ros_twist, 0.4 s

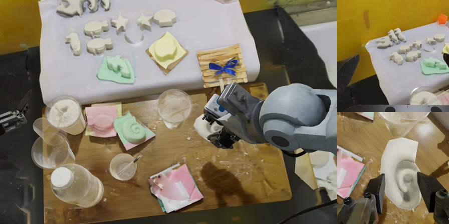R 367 -98 139, 20 29 -94, 85 -53 2, 41. L 424 342 274, 93 -23 -27, -25 -97 -2, 101. Camera 131 -4 910, 34 2 -94, 1 -100 -1

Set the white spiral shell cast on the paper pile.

right_twist: {linear: {x: -0.189, y: 0.153, z: -0.103}, angular: {x: -0.01, y: 0.00, z: 0.01}}
right_gripper: {position: 0.020}
left_twist: {linear: {x: 0.000, y: 0.000, z: 0.000}, angular: {x: 0.00, y: 0.00, z: 0.00}}
left_gripper: {position: 0.101}
